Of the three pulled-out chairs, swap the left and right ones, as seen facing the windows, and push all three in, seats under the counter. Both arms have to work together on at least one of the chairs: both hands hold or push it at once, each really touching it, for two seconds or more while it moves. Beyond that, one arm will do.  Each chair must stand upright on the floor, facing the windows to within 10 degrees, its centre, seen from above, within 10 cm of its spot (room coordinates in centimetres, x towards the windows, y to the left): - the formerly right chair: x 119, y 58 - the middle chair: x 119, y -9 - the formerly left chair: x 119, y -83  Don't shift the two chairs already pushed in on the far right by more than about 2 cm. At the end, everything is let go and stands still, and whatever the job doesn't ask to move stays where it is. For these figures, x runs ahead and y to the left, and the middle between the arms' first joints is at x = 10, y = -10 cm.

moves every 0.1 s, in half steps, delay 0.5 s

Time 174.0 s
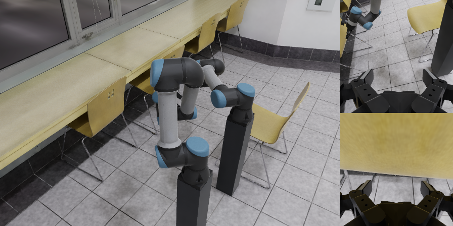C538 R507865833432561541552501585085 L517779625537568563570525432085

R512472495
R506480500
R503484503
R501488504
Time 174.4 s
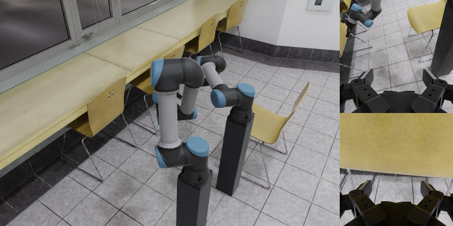C538 R510861831432561541552501585085 L517779625537568563570525432085

R501488504
R500490503
R500492503
R498496501
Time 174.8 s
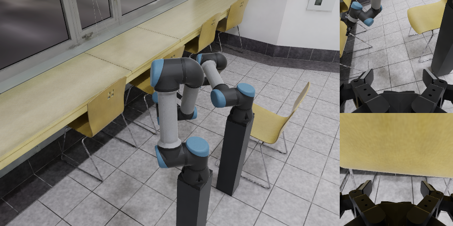C538 R511858829432561541552501585085 L517779625537568563570525432085

hold
hold
hold
hold
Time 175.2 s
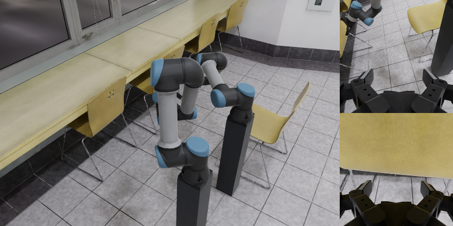C538 R512857830432561541552501585085 L517779625537568563570525432085

R505502503
R526506515499500496500
R556510528498502491500
R596516546494504487500
R640520564490506482500
R685524575486508478500
R727526581482508473500
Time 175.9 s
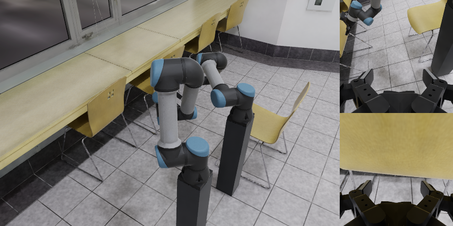C538 R512856830432561541552501585085 L517779625537568563570525432085

R765528577479508470500
R714522558482506476500
R740522548479504476500
R766520534473502475500
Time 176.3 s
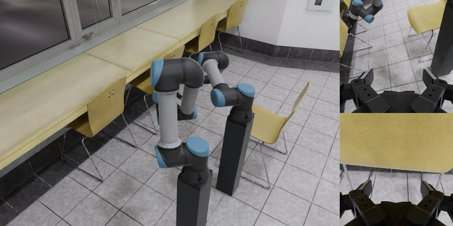C538 R521858835435564541553500585085 L517779625537568563570525432085

R715514522479502481500
R752512509473500481500
R780508490470500481500
R728506488475498487500
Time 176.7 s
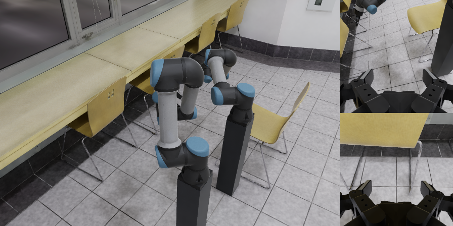C538 R549861844444574538556500583085 L517779625537568563570525432085

R760500467471498488500
R782494443465496490500
R726492449472496492500
R750486425468494496500
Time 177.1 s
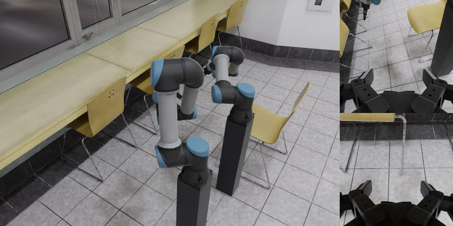C538 R577864847452582530557503582085 L517779625537568563570525432085

R761476401466492500500
R709478414473494502500
R723468391471492506500
R727458371469490511500
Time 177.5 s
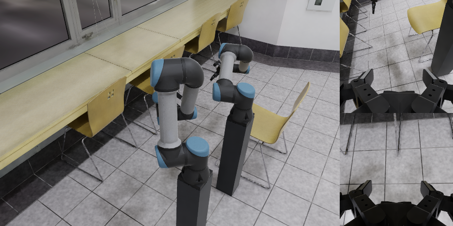C538 R608864844456588520557510582085 L517779625537568563570525432085

R678464393477492510500
R686454373475492514500
R683444360475490517500
R687434343474490522500
